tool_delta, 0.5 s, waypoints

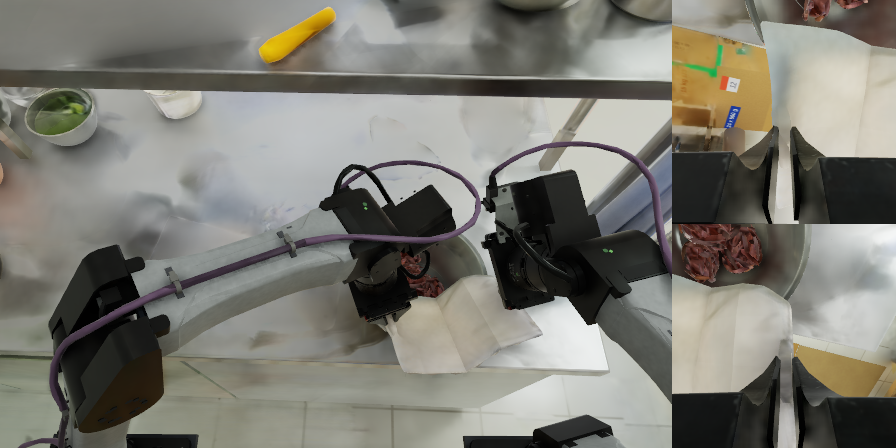R 238 619 228, -3 91 41, 97 -8 23, 9. L 66 641 198, 14 98 11, 95 -16 28, 9. Camera 843, -1 88 48, 100 1 0

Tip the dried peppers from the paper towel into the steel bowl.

R561468518506565513491 L572490482493568510491
